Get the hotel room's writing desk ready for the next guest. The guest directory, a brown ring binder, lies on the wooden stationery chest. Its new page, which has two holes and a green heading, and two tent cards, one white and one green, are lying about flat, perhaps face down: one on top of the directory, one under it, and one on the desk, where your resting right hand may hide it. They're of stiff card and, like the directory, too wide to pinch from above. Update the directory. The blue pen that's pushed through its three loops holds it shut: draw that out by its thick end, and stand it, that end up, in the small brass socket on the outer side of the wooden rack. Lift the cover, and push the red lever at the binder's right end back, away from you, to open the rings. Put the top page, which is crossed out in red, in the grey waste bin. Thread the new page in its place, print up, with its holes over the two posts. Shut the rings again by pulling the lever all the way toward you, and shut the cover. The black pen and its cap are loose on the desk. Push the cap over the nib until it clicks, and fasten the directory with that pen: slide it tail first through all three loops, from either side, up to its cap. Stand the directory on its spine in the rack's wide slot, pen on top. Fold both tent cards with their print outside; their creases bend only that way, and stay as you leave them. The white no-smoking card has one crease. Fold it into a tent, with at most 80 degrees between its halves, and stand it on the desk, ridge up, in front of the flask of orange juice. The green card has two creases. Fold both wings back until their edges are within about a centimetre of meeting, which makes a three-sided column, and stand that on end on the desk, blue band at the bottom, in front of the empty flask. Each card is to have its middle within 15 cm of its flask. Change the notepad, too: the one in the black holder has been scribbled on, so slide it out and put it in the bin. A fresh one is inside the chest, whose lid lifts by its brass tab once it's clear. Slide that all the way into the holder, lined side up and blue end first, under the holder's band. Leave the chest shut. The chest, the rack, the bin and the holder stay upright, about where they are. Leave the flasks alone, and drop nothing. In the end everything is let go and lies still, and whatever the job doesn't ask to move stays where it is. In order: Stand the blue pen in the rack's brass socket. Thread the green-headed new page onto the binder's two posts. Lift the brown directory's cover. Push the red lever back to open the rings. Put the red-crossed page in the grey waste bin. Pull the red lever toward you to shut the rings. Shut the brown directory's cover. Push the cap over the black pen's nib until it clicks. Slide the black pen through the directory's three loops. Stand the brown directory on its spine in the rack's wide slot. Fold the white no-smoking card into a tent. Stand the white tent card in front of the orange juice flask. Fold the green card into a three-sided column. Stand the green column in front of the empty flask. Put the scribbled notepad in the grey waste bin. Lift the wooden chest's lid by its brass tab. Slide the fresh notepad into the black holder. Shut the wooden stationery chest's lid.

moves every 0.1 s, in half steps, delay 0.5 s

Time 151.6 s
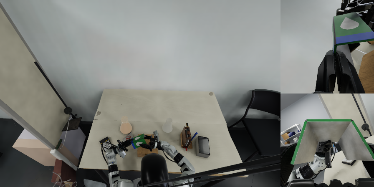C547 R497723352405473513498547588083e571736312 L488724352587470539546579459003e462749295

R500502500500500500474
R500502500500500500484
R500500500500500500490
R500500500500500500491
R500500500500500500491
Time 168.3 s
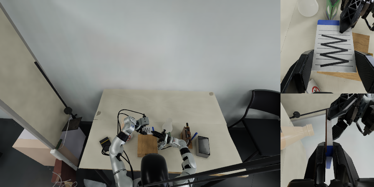C547 R517727369408477532528404510009e573730316 L509726370560580505516494401058e465701327

L503500500500500500521
L503500500500500500521
L500500500500500500514
hold
hold
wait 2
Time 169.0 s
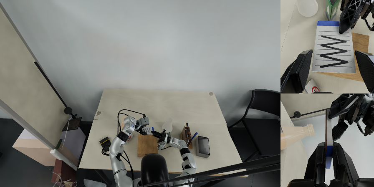C547 R516728369408477532527404510009e573730316 L509726370560580505516494401069e465701327

hold
hold
L487482499
L475466497
R538488501496518510493 L469450475520506497500
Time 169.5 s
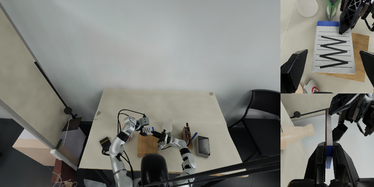C547 R516728369408477532527404510009e574730316 L509726370560580505516494401077e464701327

R578478503490536521493 L467448454538512495500
R613456507488554533493 L481448425561520489500
R622438513489560537493 L499452412571528488500
R626436511489562537493 L509466408578530486500e414534408
R625438513489562537493 L516476412580530486500e427530395
R619448510491558535493 L522496418575530486500
R615454509490554533493 L527504423573530485500
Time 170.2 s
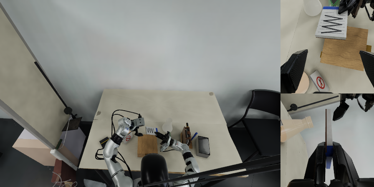C547 R525728368415474546534407510009e578732309 L501719366561578515515507401077e455700321

R609464509488550530493 L528512435573528485500
R605472507485546530493 L529514442578526486500
R602484507481542534493 L529528456582522488500
R601496509476540536493 L526552462579520491500
R599506510472538537493 L529582467572520495500
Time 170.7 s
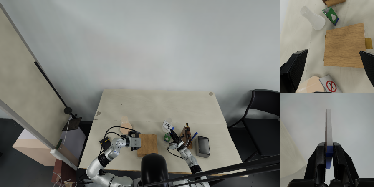C547 R551719370452464580559419499009e586734291 L500721348570560538501552415077e438709300

R598512509471536539493 L532606464564524498500
R598518506468534541493 L538618464557524499500
R595524503467532543493 L538626461551524499500
R597536492461530549493 L535608464540520500500
R600546480457530553493 L528590469530518498500
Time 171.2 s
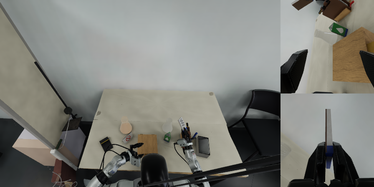C547 R573716372490469594575435487009e587734284 L505729338582527551500588453077e437725280

R594562455454522559493 L517554474514512500500
R584576437453516560493 L511530480503508500500
R574584421455508560493 L505510483
R565588416458506560493 L505504486
R547584434469504543493 L506502489
